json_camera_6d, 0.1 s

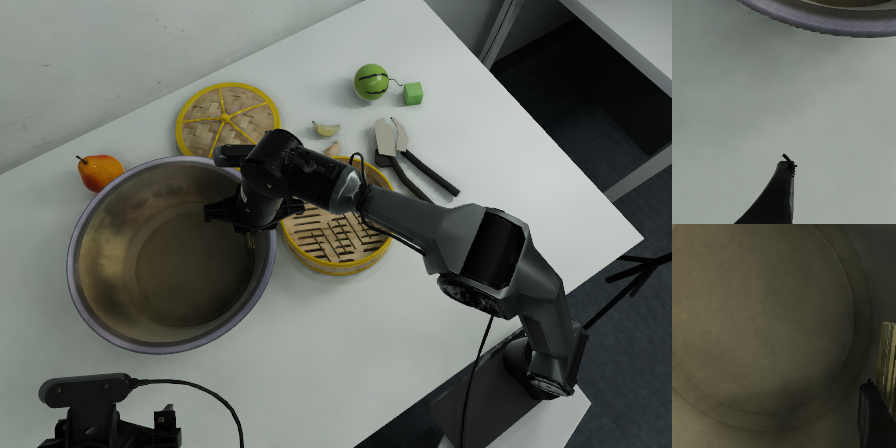R -140 3 693, -31 34 89, 93 -8 36, 12. L -257 246 547, -12 1 99, 99 -3 12, 77. Camera 783, 1 -35 -94
{"right": {"position": [-0.140, 0.003, 0.693], "rotation": [-0.193, -0.936, 0.296, 0.931, -0.080, 0.355], "gripper": 0.012}, "left": {"position": [-0.257, 0.246, 0.547], "rotation": [-0.033, -0.999, 0.009, 0.992, -0.031, 0.119], "gripper": 0.077}}

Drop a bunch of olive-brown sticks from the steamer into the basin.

{"right": {"position": [-0.181, 0.032, 0.713], "rotation": [-0.105, -0.948, 0.301, 0.951, -0.007, 0.311], "gripper": 0.000}, "left": {"position": [-0.257, 0.246, 0.547], "rotation": [-0.032, -0.999, 0.008, 0.992, -0.031, 0.120], "gripper": 0.078}}
